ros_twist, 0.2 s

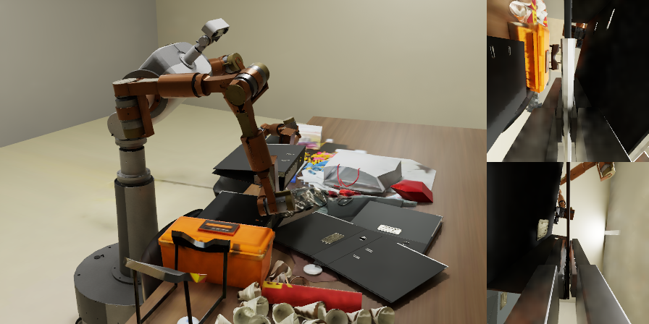R 653 -214 304, -13 99 -1, -8 0 100, 2. L 601 57 252, -3 -100 0, 12 -1 99, 2. Base. Camera 1020 -1721 902, -28 90 -34, 95 30 0

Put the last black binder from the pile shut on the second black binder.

right_twist: {linear: {x: -0.009, y: -0.001, z: -0.002}, angular: {x: 0.00, y: -0.03, z: -0.01}}
right_gripper: {position: 0.000}
left_twist: {linear: {x: 0.000, y: 0.000, z: 0.000}, angular: {x: 0.00, y: 0.00, z: 0.00}}
left_gripper: {position: 0.000}
cmd_vel: {linear: {x: 0.000, y: 0.000}, angular: {z: 0.00}}
